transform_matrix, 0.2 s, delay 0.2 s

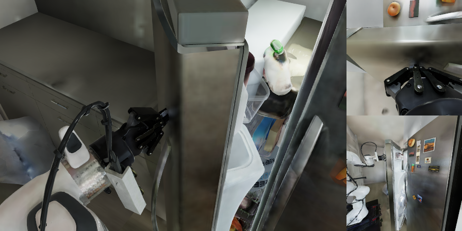R 408 140 513, 94 -31 16, 16 -3 -99, 0. Camera 41 -87 905, 63 38 -68, 51 -86 0
matrix: -0.315 0.158 0.936 0.408 -0.949 -0.034 -0.313 0.140 -0.018 -0.987 0.161 0.513; gripper: 0.000

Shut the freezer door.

matrix: -0.236 0.118 0.964 0.466 -0.972 -0.029 -0.235 0.056 0.000 -0.993 0.122 0.502
